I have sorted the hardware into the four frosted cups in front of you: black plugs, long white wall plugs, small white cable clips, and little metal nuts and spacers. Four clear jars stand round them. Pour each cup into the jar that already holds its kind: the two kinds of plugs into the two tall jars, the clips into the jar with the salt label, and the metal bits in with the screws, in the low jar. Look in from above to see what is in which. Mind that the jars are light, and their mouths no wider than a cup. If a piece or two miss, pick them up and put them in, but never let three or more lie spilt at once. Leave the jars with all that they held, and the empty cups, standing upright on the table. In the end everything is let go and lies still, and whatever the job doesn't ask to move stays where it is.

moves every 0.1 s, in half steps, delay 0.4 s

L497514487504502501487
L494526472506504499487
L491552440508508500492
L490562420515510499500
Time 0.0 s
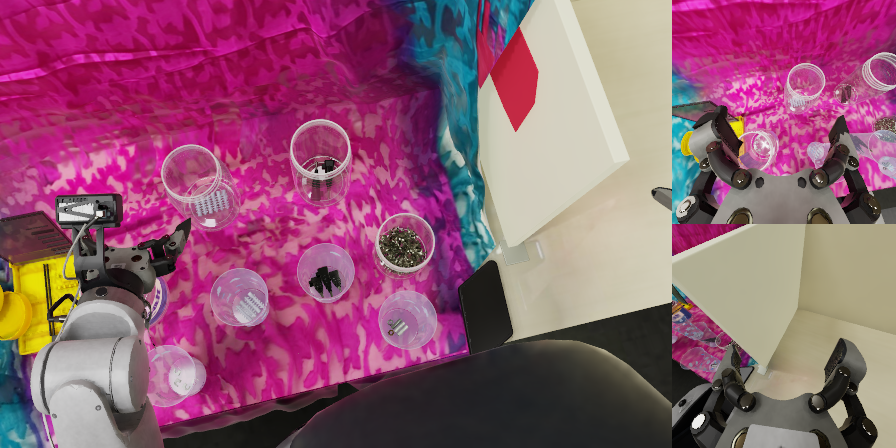C576 R604674315444533576581505558121e609694206 L434698300496556582600502504121e453695177

L492570393515508499500
L495566380514506501500
L503556371512506501500
L510548369513504499500
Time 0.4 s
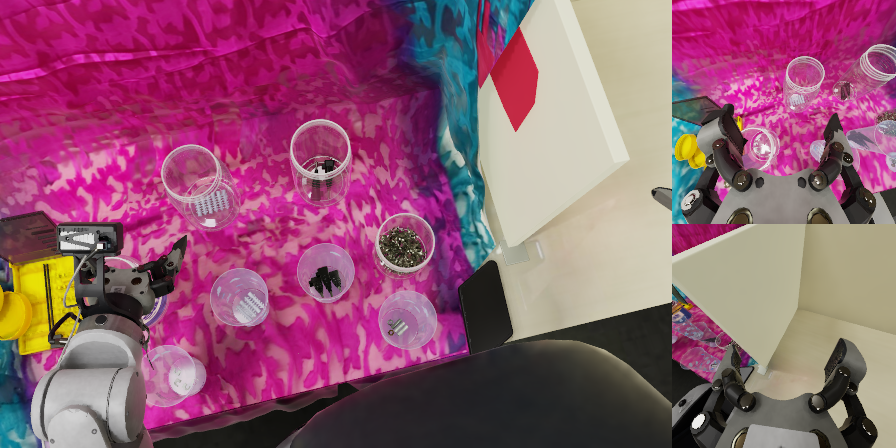C576 R604674315444533576581505558121e609694206 L434703293501549587600502498109e455692165

L513540374511500498500
L516536378506500499500
L515526399502500499500
L513522415501498496500
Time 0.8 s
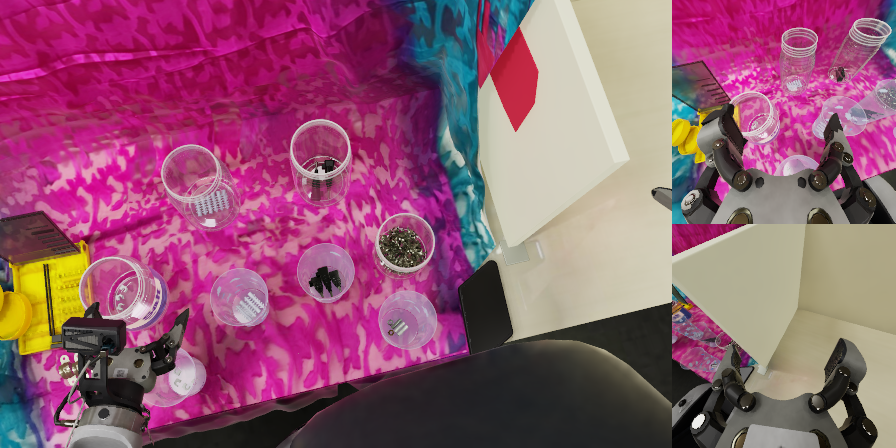C576 R604674315444533576581505558121e609694206 L434712271506535593600503493109e461679140

L512514441
L508514457
L505504479
L502504490
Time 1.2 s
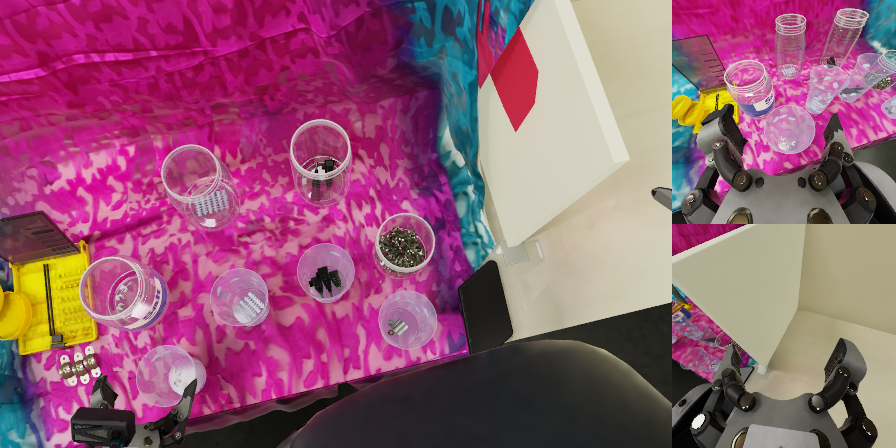C576 R604674315444533576581505558121e609694206 L437717249506529596600503493109e468664127

hold
hold
hold
L499518512
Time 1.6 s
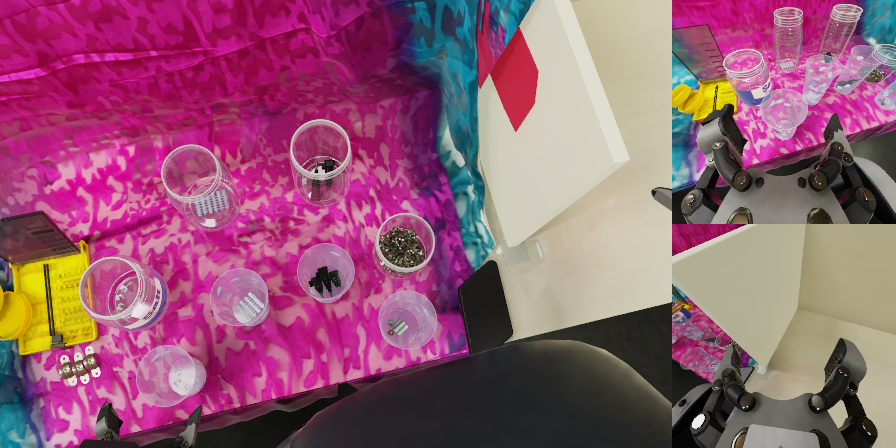C576 R604674315444533576581505558121e609694206 L439719242506529596600502493109e470659124

L499536522
L500556537
L500570545
L501556539
L501540531
L499526520502500499490
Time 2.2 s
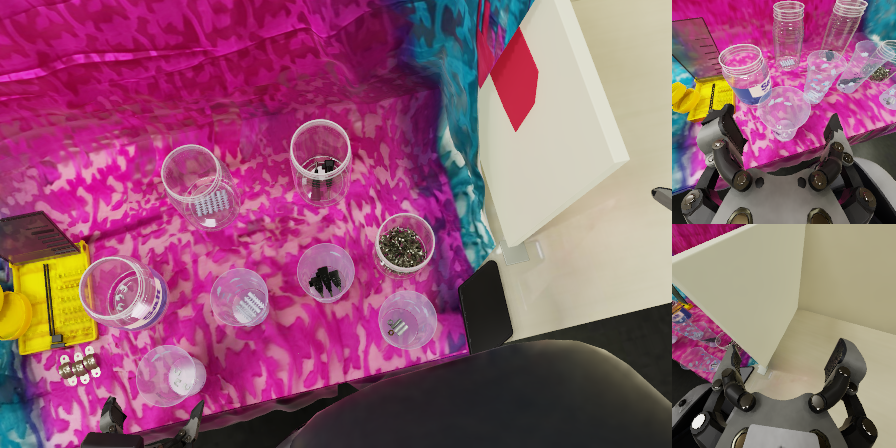C576 R604674315444533576581505558121e609694206 L439724244506529595600502493109e469663126

L501518515502500499490
L501508506500500500470
L499502504500500502475
L500500502500500502485
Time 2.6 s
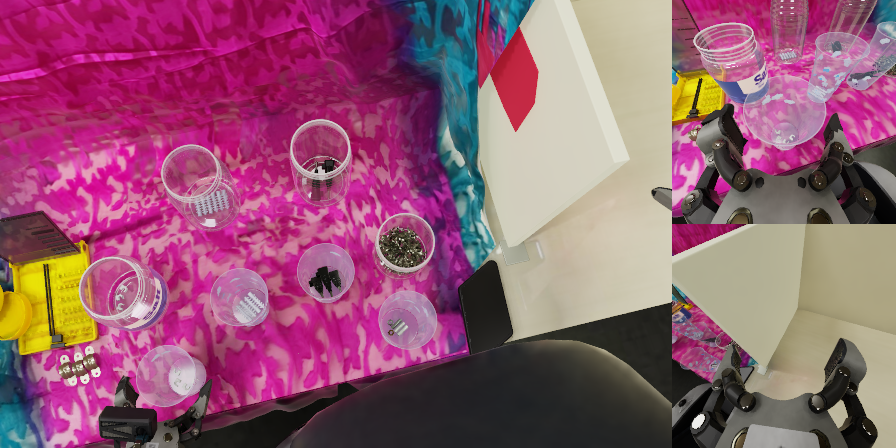C576 R604674315444533576581505558121e609694206 L439735251506529596600502493107e467672132

L500500502500500500488
L500500502500500500488
L500500502500500500488
L500478500
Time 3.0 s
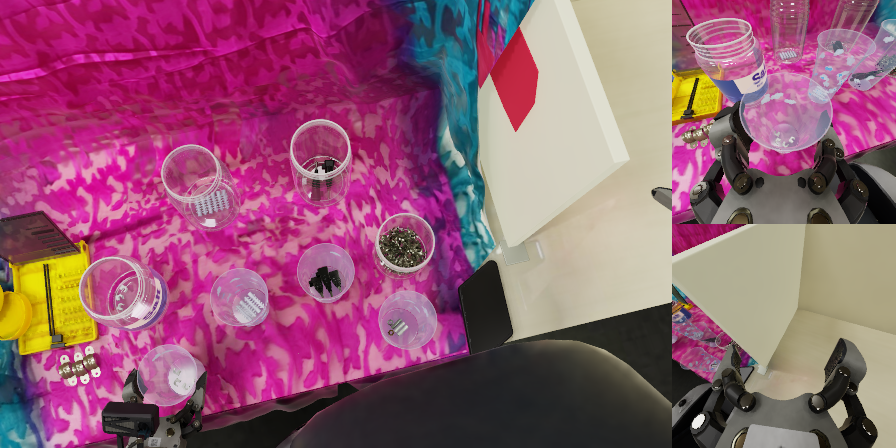C576 R604674315444533576581505558121e609694206 L439736252506528596600502493088e466673134

L500454500
L483434504498502510490
L468426507494502517490
L442436513489502530490
L424456517484504543490
L414464525485504548490
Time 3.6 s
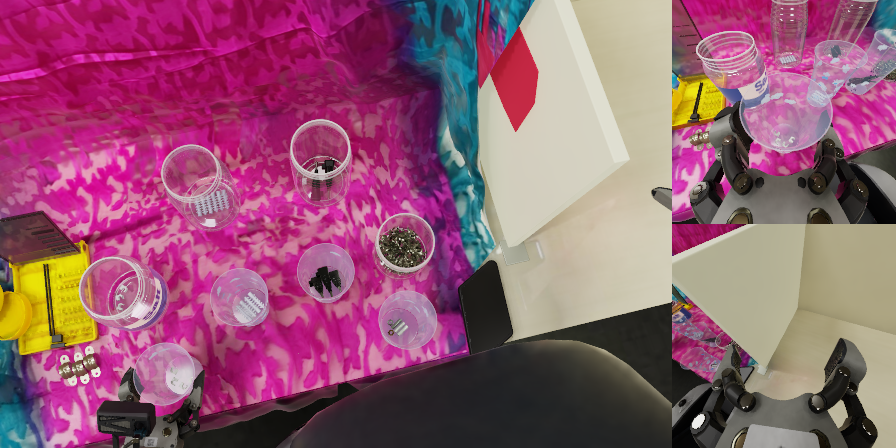C576 R604674315444533576581505558121e609694206 L438730253506529595600503493088e466671132

L415464530485504546490
L418468535483502547490
L423466540483502547490
L434466544483504545490
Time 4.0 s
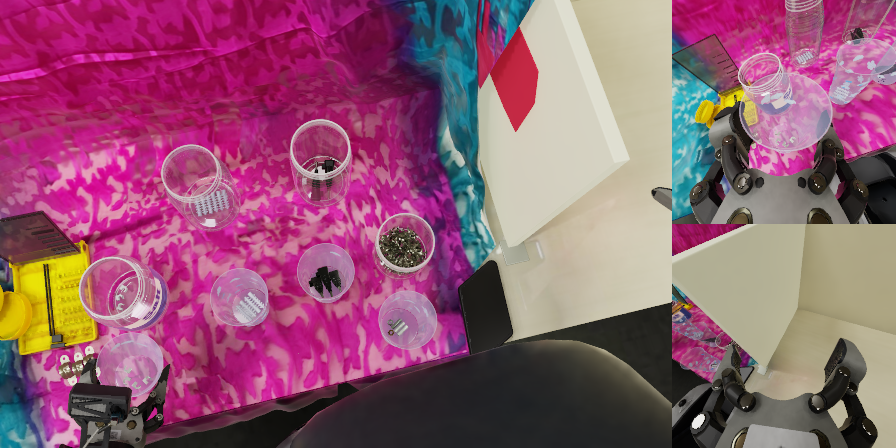C576 R604674315444533576581505558121e609694206 L426720255499540592596526489088e461670131

L438466545483504545490
L452468546481502545490
L461468546481500545490
L475472546483502539490
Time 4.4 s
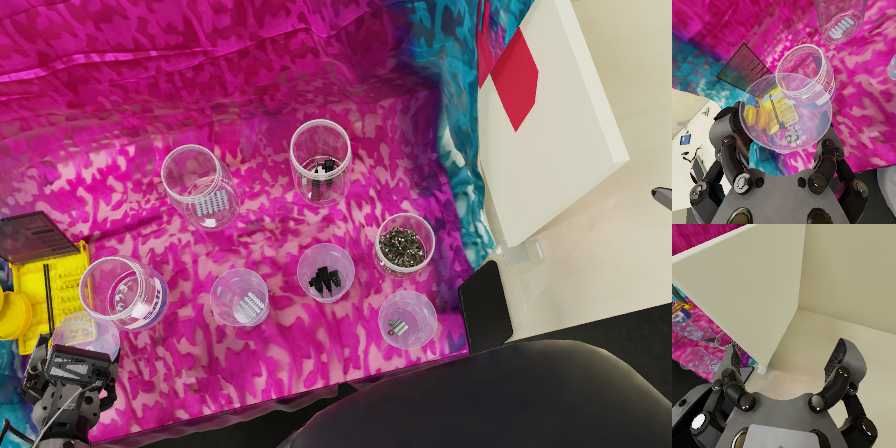C576 R604674315444533576581505558121e609694206 L410715262485550585582555482088e450673136

L482478541483500537490
L491486531489500528490
L497492524492502517490
L497498512496500509490
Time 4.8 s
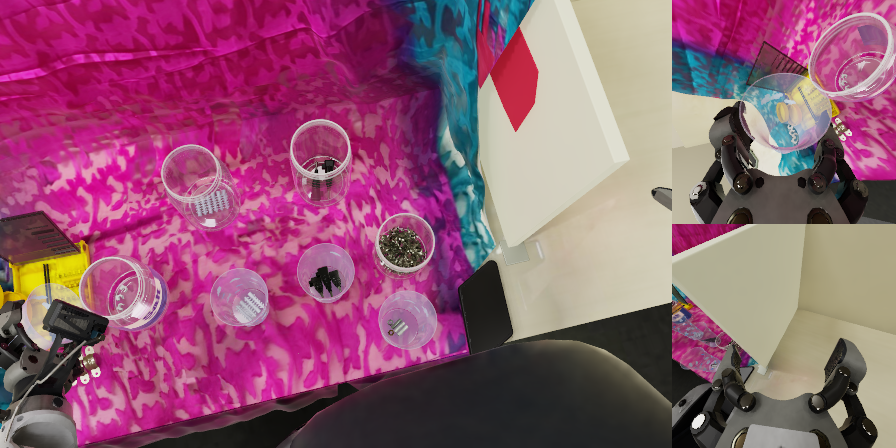C576 R604674315444533576581505558121e609694206 L399710270467555577560575472088e438677144

L501496506
hold
hold
hold
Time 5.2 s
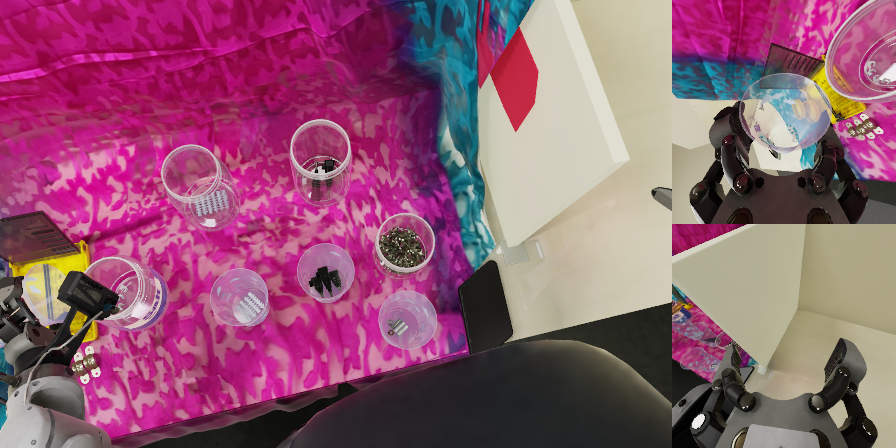C576 R604674315444533576581505558121e609694206 L397708275457554573546582466088e432679151

L503502503496500509490
L511504505492502519490
L522504509487504530490
L526504512483504537490
L532504513481504539490
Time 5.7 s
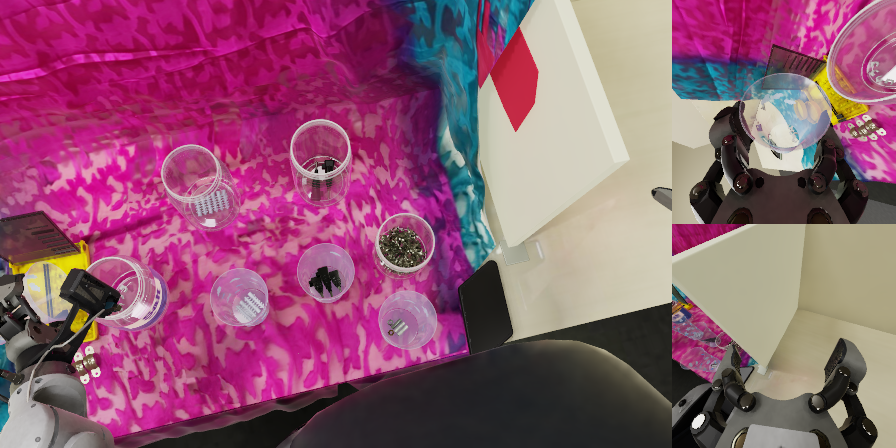C576 R604674315444533576581505558121e609694206 L397708276456553572544583466088e432680152

L528502513483504539490
L524502514486504534490
L520504511487504530490
L517500508488502524490
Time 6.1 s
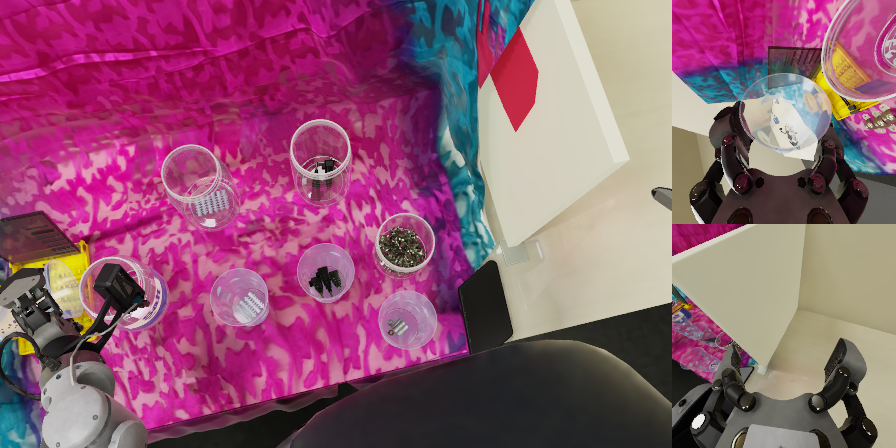C576 R604674315444533576581505558121e609694206 L400708277444549567523587456088e429681156

L515500507489502520490
L513498507491502521490
L513500505491502521490
L513500505491502521490
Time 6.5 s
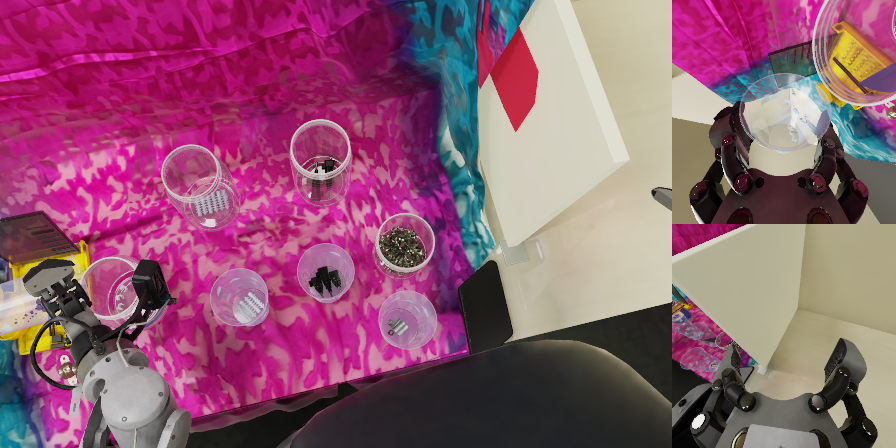C576 R604674315444533576581505558121e609694206 L404708279434540564501585447088e428683162

L513500505491502521490
L513500507491502521490
L513500507491502521490
L513500505492500517490
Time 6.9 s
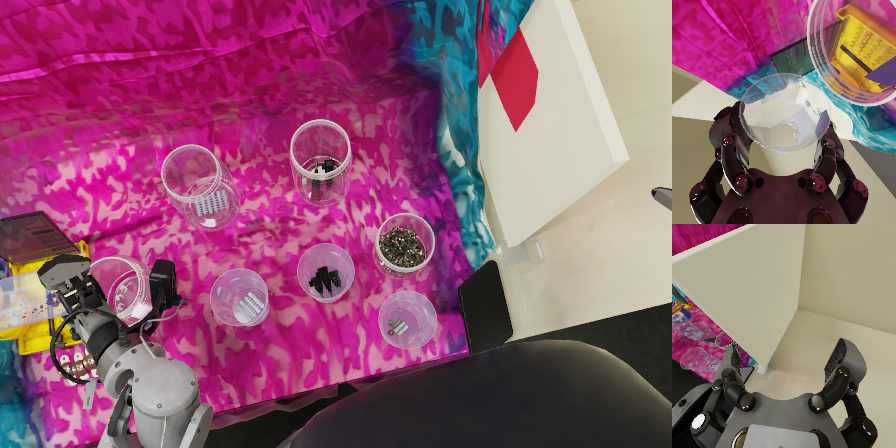C576 R604674315444533576581505558121e609694206 L406708280429534562487580442088e427684165

L511502505494500515490
L505502503496500507490e491498512
Le488496507
hold
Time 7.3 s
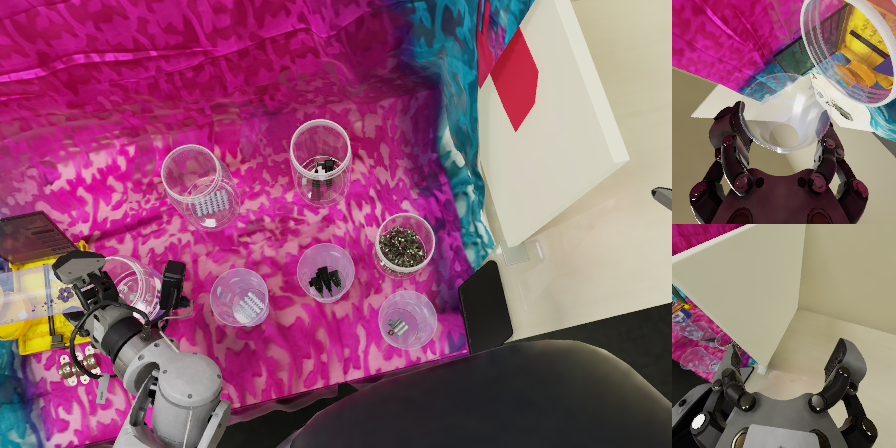C576 R604674315444533576581505558121e609694206 L408707281425526561474573437088e427685169

hold
hold
hold
hold
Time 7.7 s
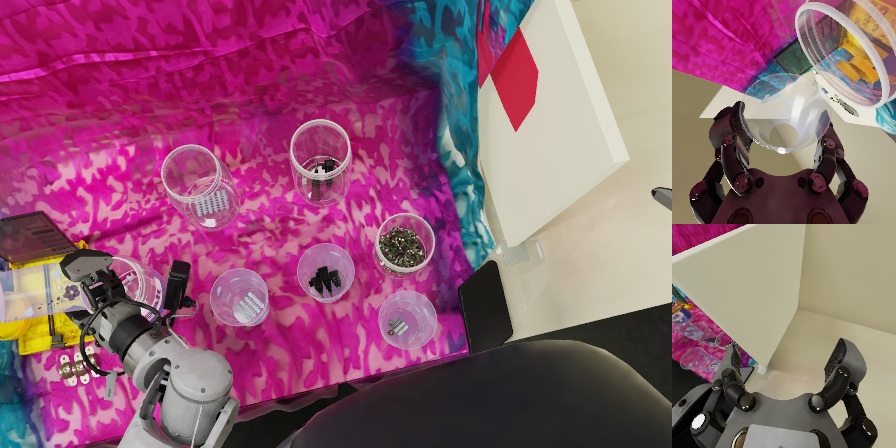C576 R604674315444533576581505558121e609694206 L409708281424524560471571435088e427685171

L496498499506502491490
L492496500510502482490
L484492498515500469490
L480490497520500457490
L477490493523502454490
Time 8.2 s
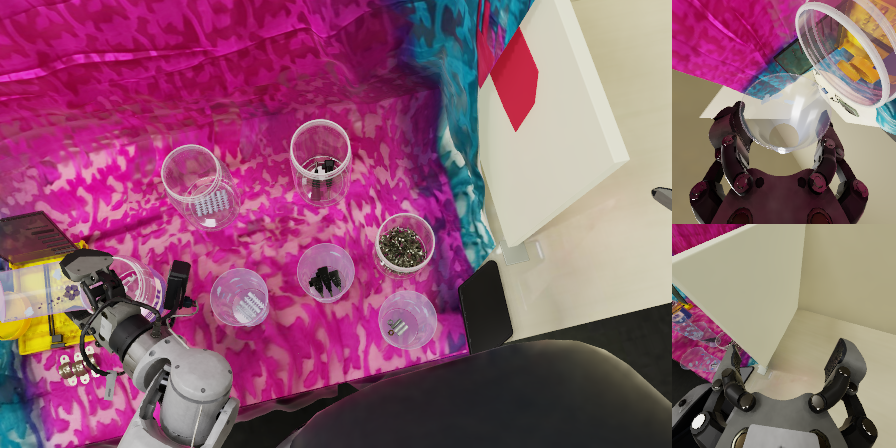C576 R604674315444533576581505558121e609694206 L409708281424525561472572436088e426685170

L476492490525502452490
L475496484526500451490
L476498478524502450490
L482504471523502452490
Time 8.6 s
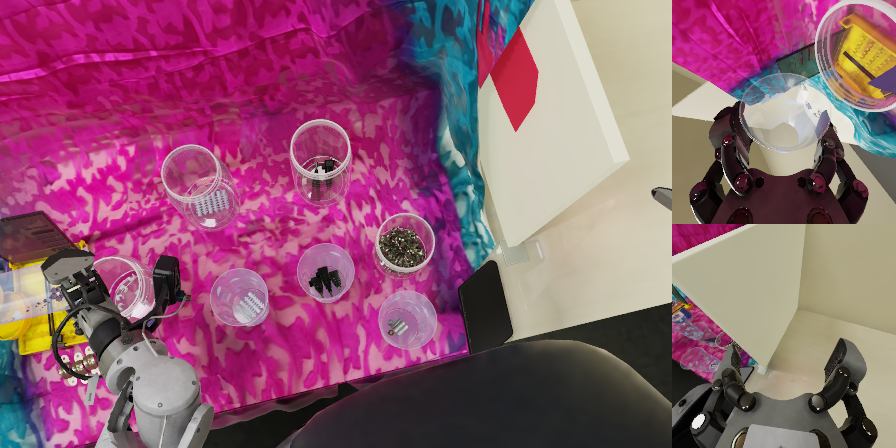C576 R604674315444533576581505558121e609694206 L407707282433536565492584446088e425682165

L483506465523500452490
L493514457522500450490
L499516452522500450490
L510524447520500449490
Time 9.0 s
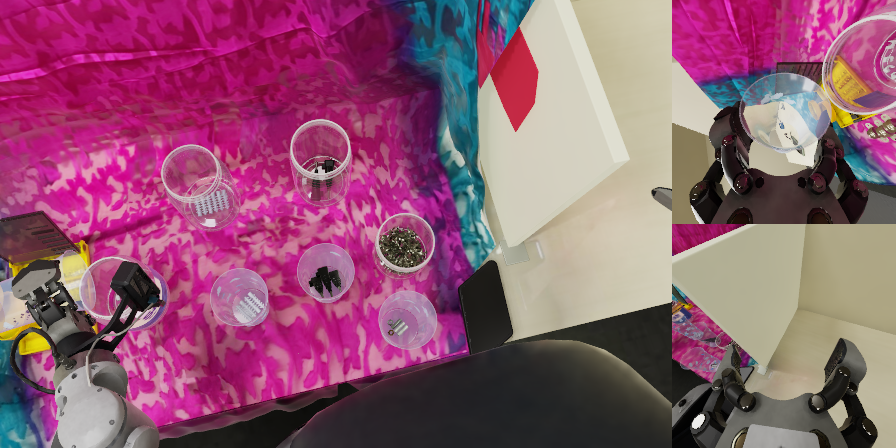C576 R604674315444533576581505558121e609694206 L404706279451545575525589463088e424676154

L517530444518498449490
L528536443516496448490
L534538442516496448490
L546544445516496446490
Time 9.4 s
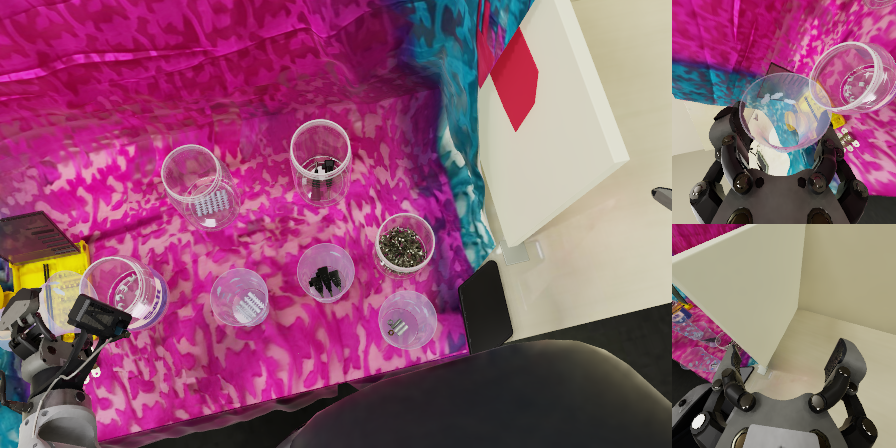C576 R604674315444533576581505558121e609694206 L405708272471546584557579477088e430670141

L551552446515496446490
L560556454515496446490
L565560460513496445490
L559562468511498453490e520506501
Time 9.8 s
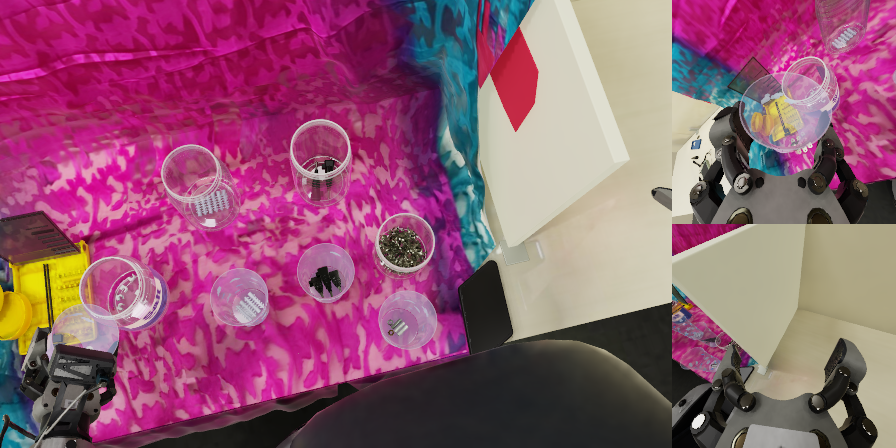C576 R604674315444533576581505558121e609694206 L413714262488542590584553486088e441666132

L549564474509498461490e513514507
L532554485506498475490
L516546491503498488490
L505530497
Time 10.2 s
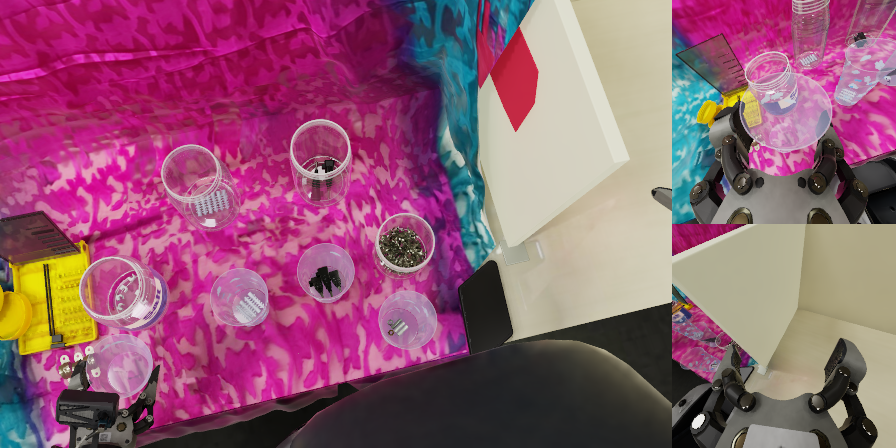C576 R604674315444533576581505558121e609694206 L426724253502533594598518492088e449666129

L502522499
L500510500500500498521
L500504500500500498521
L500500500500498500515
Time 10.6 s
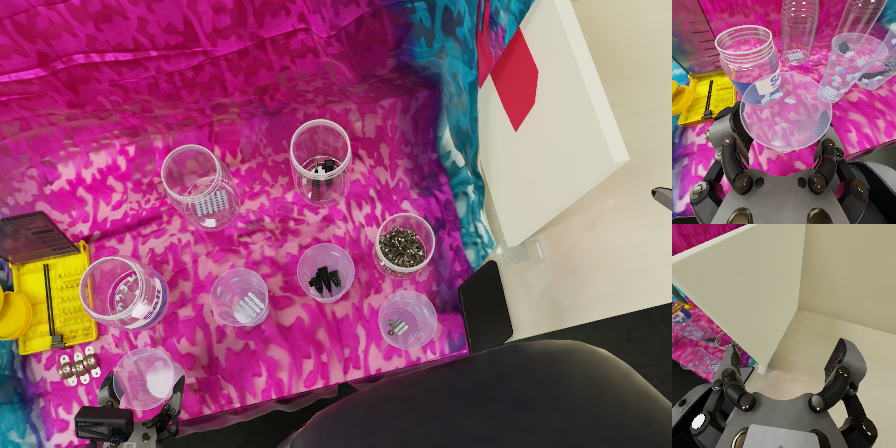C576 R604674315444533576581505558121e609694206 L431734251506529596600503493088e451668131

hold
hold
hold
hold
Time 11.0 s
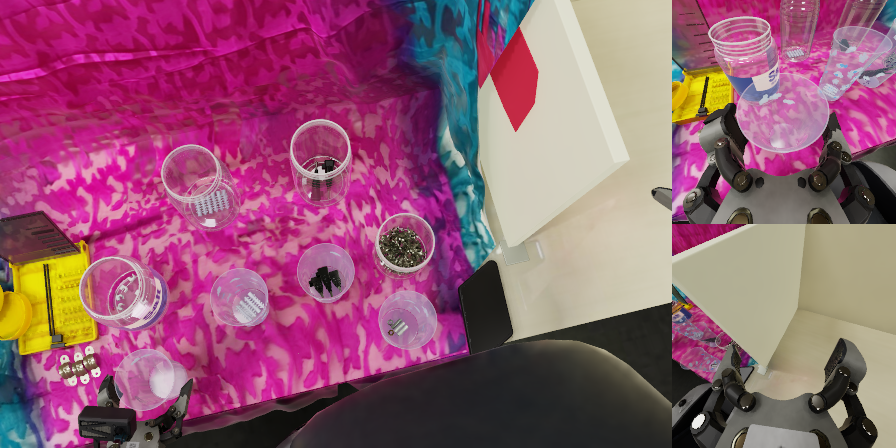C576 R604674315444533576581505558121e609694206 L431736251506529596600502493106e451669132

L498484489
L498466481
L497444485500500502500
L499432494499500504500
L512428521500500508500
L521434544500500510500
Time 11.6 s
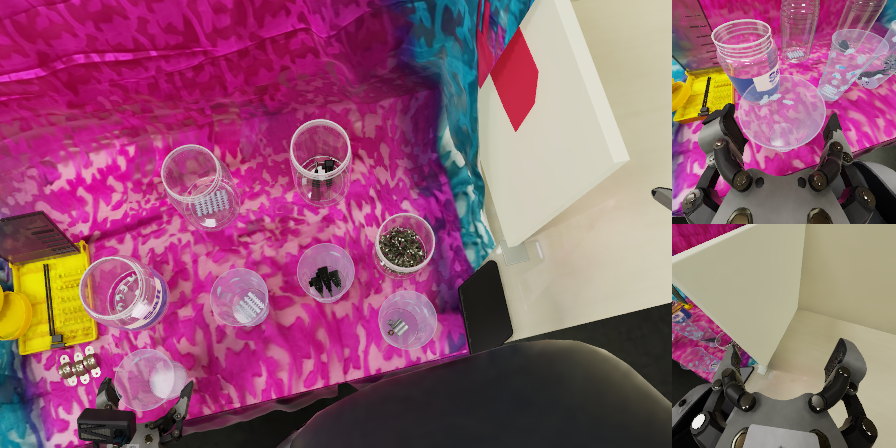C576 R604674315444533576581505558121e609694206 L432734249506529596600502493107e451668130

L555450564
L582468572
L599484568501506496500
L599494560499506494500
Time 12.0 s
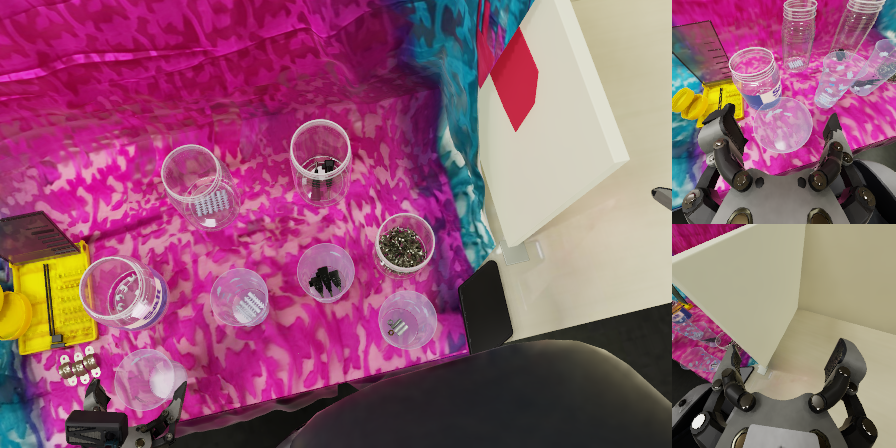C576 R604674315444533576581505558121e609694206 L433722251504530595600506494107e453663126

L586504544500504492500
L574506534500504492500
L550512522499504494500
L537508517
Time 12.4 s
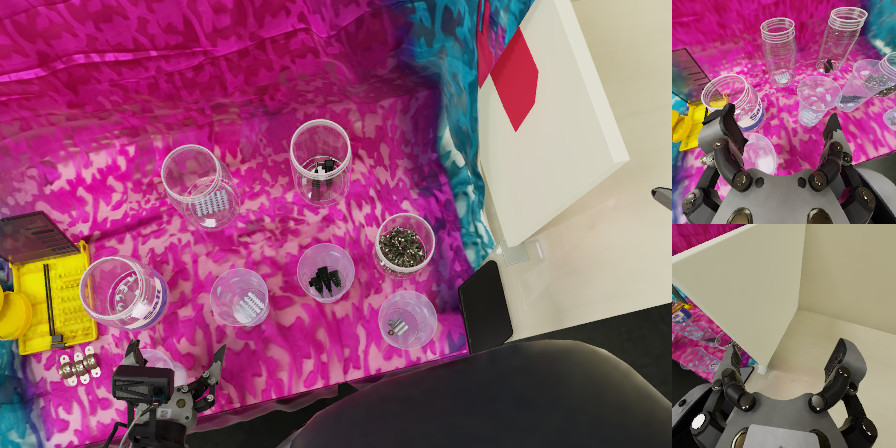C576 R604674315444533576581505558121e609694206 L449717264505532595599507492107e457669130

L517504508
L505500503
L500498502
hold
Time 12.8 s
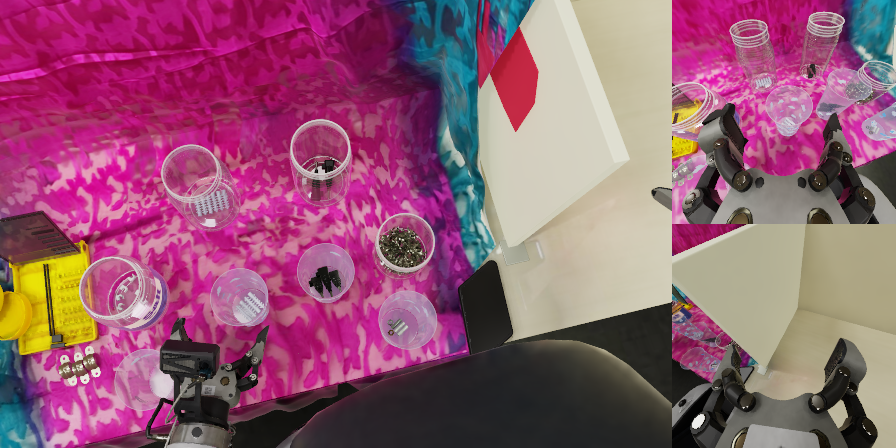C576 R604674315444533576581505558121e609694206 L462719270509532594599502489107e460674134

L499516514
L500534525
L502556535
L502568544
L502558537
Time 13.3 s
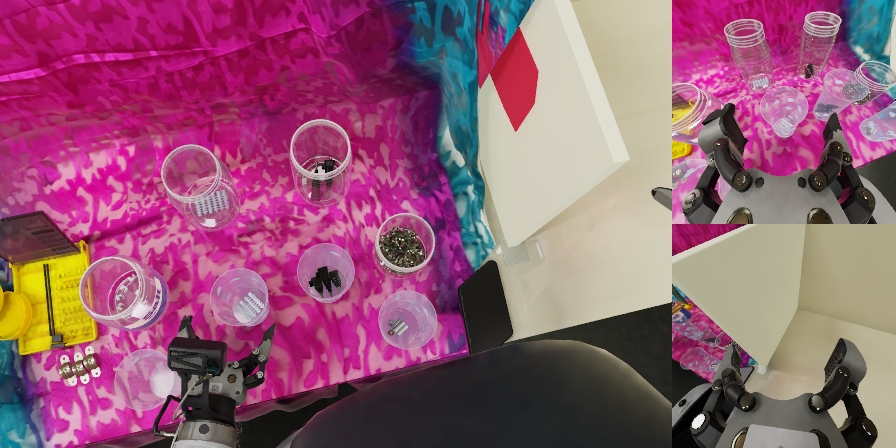C576 R604674315444533576581505558121e609694206 L463720271510531594599502489107e461676136

L502542529
L502526519498500500492
L501516513498500500492
L503508507500500498470
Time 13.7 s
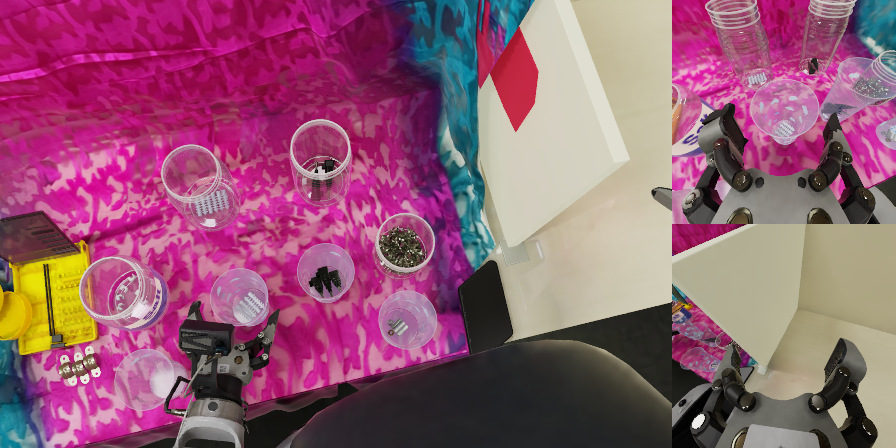C576 R604674315444533576581505558121e609694206 L464731277510532594599502489107e461682143

L501504502500500498474
L501500502500500500485
L501500502500500500489
L502500500500500500489
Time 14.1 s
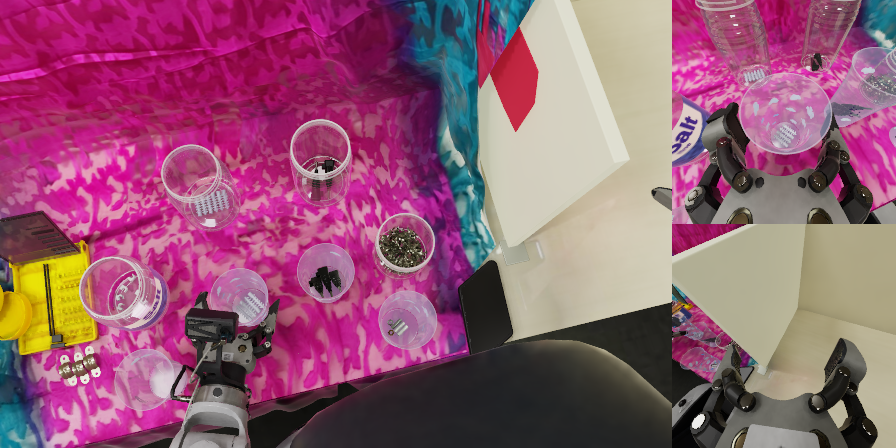C576 R604674315444533576581505558121e609694206 L464736281510532594599502489095e461685148

L500500500500500500489
hold
L500478500
L500454500
L489424514500502510490
L476410525497504520490
L458410548498504534490
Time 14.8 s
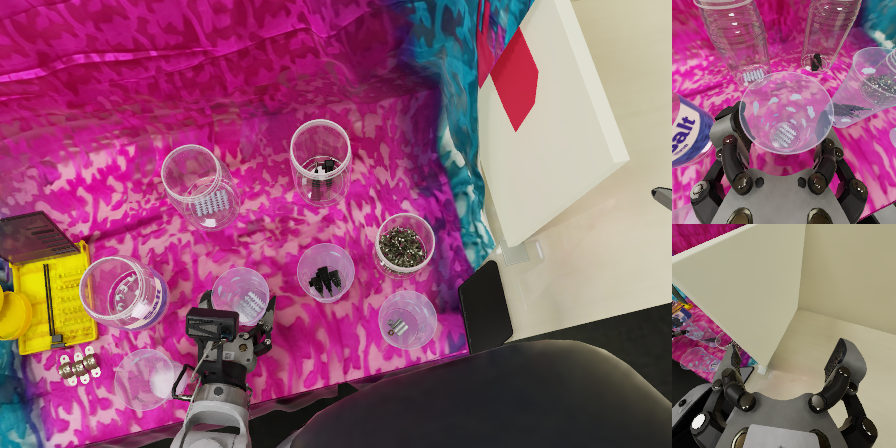C576 R604674315444533576581505558121e609694206 L464736281510532594599501489086e461686148

L449422562497506547490
L445428567495506548490
L445432567495506548490
L444438567495506550490
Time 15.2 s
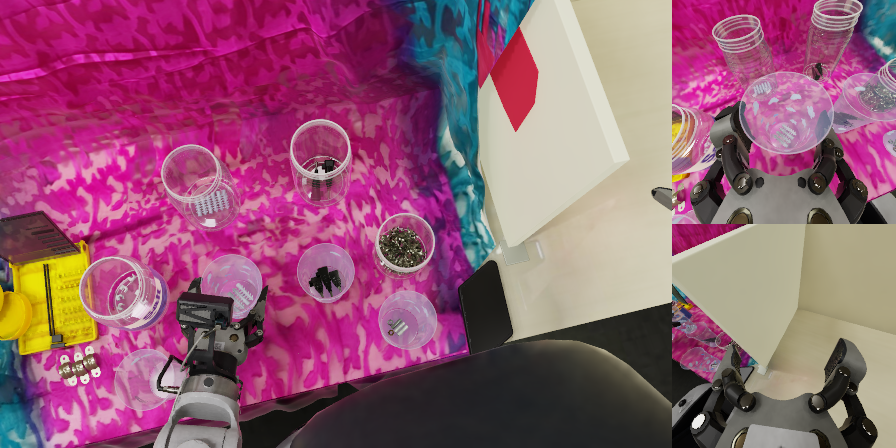C576 R604674315444533576581505558121e609694206 L461723284508536593599512487086e459685149

L442444565493504550490
L442452563493502548490
L441456562493504548490
L439468562489504549490
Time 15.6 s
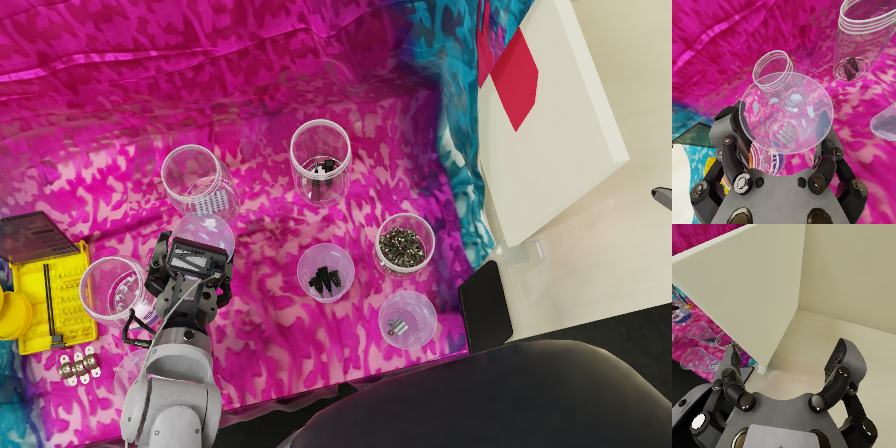C576 R604674315444533576581505558121e609694206 L450710297497543590588544482086e449690161

L437472561489502549490
L448480558490502545490
L453488553491502539490
L464496539493500529490
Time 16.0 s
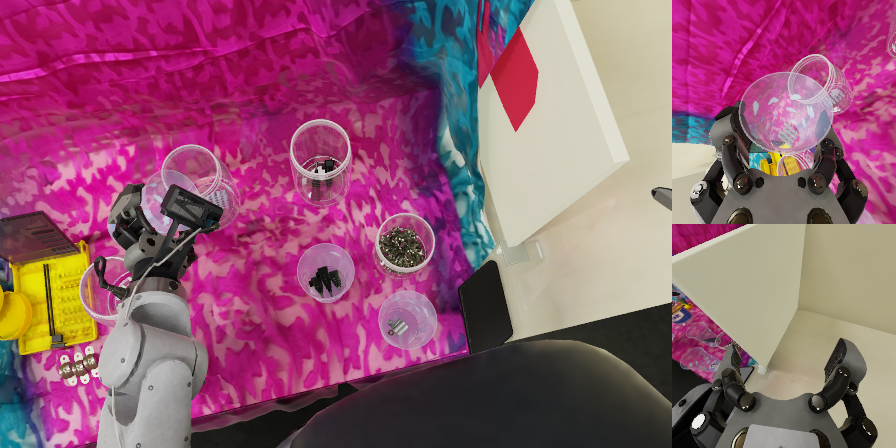C576 R604674315444533576581505558121e609694206 L438702309483546587567570476086e440692178

L473498529495500521490
L489500514497502512490
L495498505
hold
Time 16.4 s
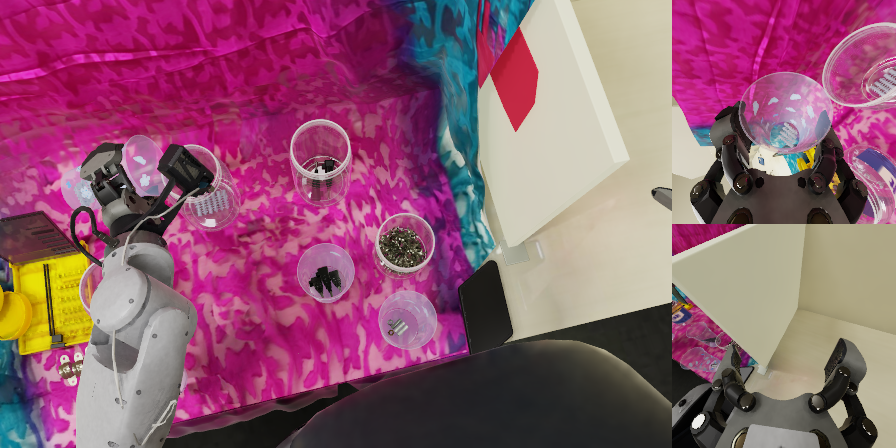C576 R604674315444533576581505558121e609694206 L427699320470545584543585469086e432690191

hold
hold
L506500501498500510490
L512502503495500521490
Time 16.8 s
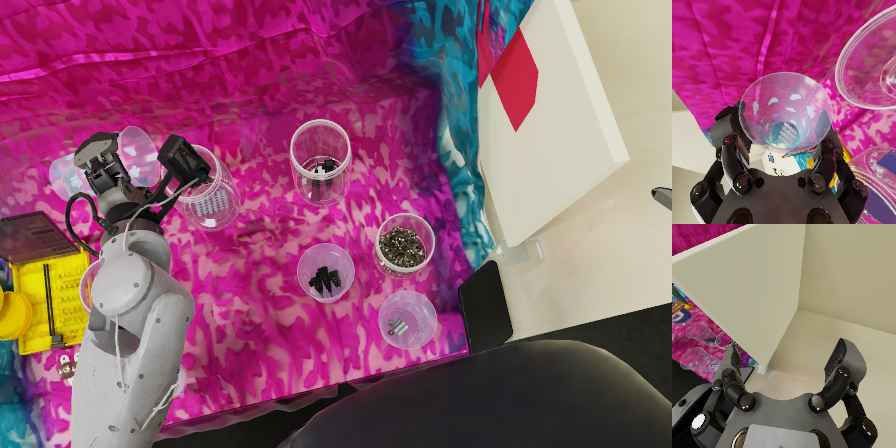C576 R604674315444533576581505558121e609694206 L425699323468544584536587468086e431689195

L522504503492500533490
L526504502491502541490
L532502505490502543490
L528500504490502543490
L527500506492502535490
L521500505493500531490
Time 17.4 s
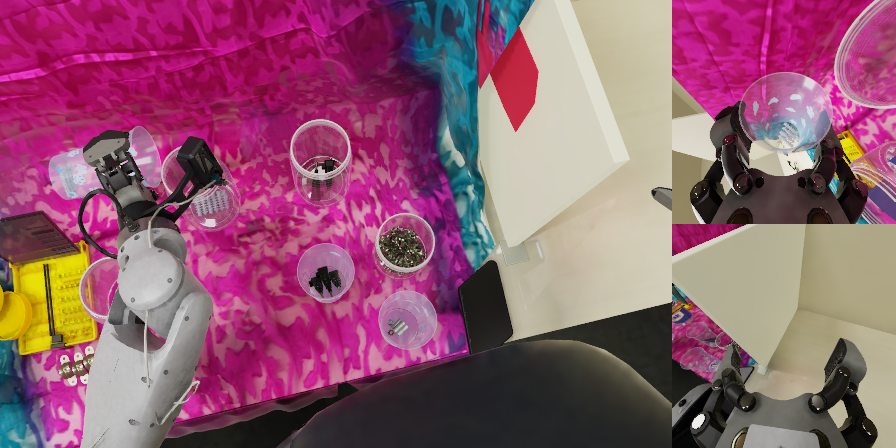C576 R604674315444533576581505558121e609694206 L427700323459540582519592464086e431689197

L518500504494500527490
L516500504495500521490
L512498503495500521490
L514496503495500521490
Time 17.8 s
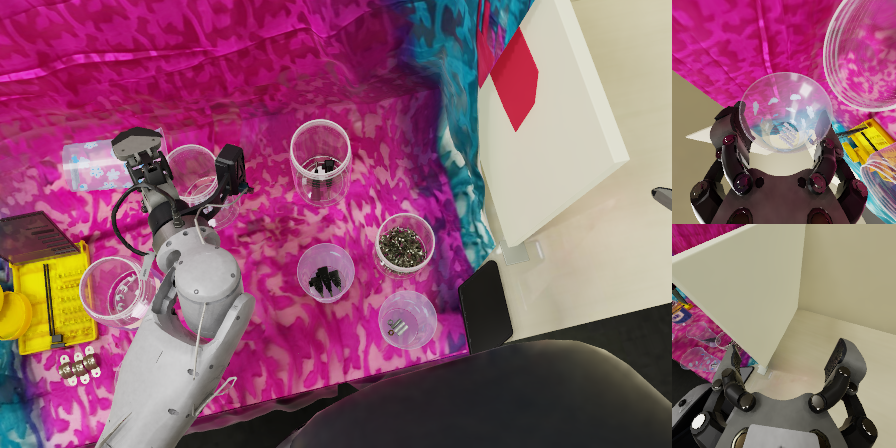C576 R604674315444533576581505558121e609694206 L432700324449532580492591458086e432688202

L514496501495500521490
L516496504495500521490
L514498503495500523490
L514498503497500524490
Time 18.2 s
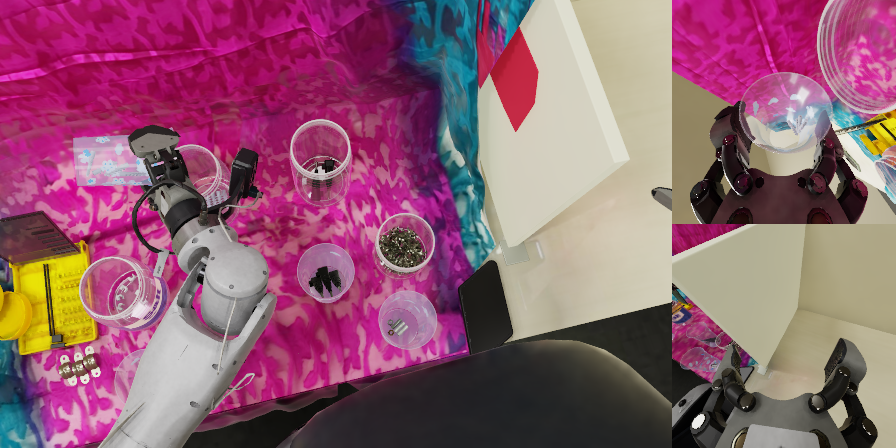C576 R604674315444533576581505558121e609694206 L434700324443526578476586455086e433688205

L512498503497500520490
L512500503496500516490e494492517
L508498502498500508490e493492513
hold
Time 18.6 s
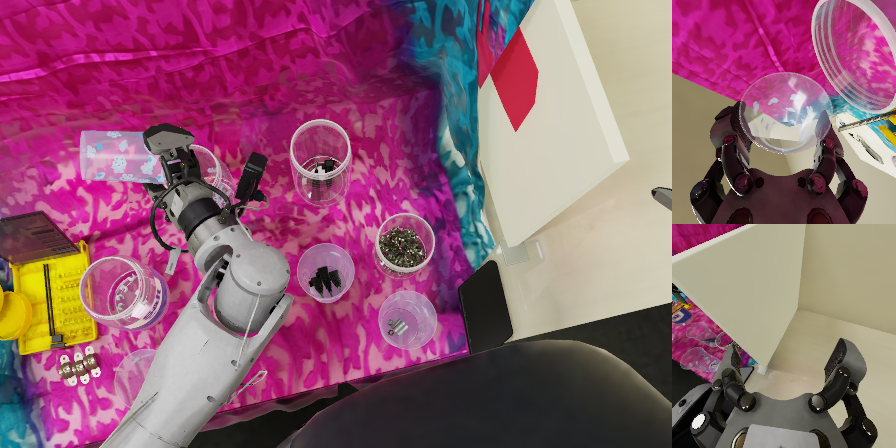C576 R604674315444533576581505558121e609694206 L437699325440518578462579452086e434687208

hold
hold
hold
L502498492504500491490
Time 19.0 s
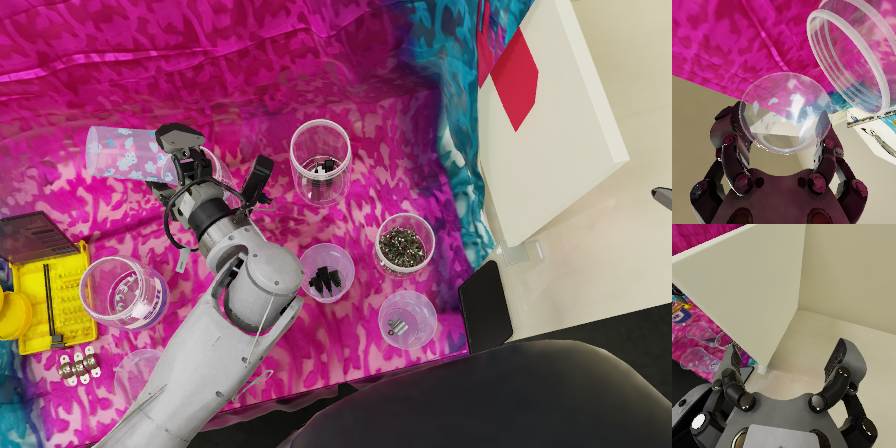C576 R604674315444533576581505558121e609694206 L439699325438514578456575451086e434687210

L503494486506500481490
L505492479514498466490
L506490473519496455490
L510494467520496449490
L512496466521498445490
L512504464519498445490
